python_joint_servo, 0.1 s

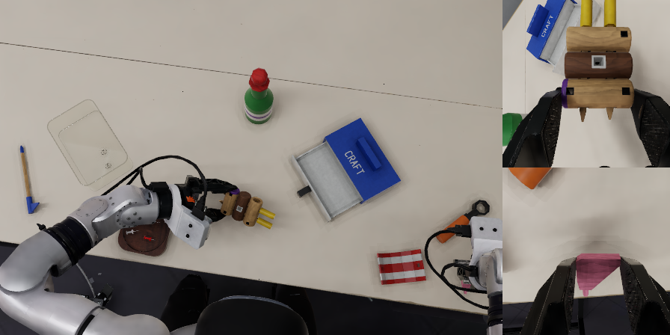R joints -40 -96 46 7 87 70 2, 192 -374 40, 8 -16 -98, 3 -99 16, 32. L joints -45 79 -65 -12 -12 -27 -20, 253 74 88, 26 -82 -51, -72 19 -67, 50. Camera 88 7 970, 25 3 -97, 14 -99 0
right.servo_j([-0.702, -1.668, 0.809, 0.117, 1.512, 1.217, 0.043])
right.gripper.move(0.032)
left.servo_j([-0.786, 1.380, -1.128, -0.208, -0.203, -0.469, -0.351])
left.gripper.move(0.050)

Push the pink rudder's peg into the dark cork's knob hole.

right.servo_j([-0.581, -1.830, 0.803, -0.160, 1.575, 0.986, -0.092])
right.gripper.move(0.000)
left.servo_j([-0.806, 1.318, -1.153, -0.189, -0.385, -0.395, -0.436])
left.gripper.move(0.009)
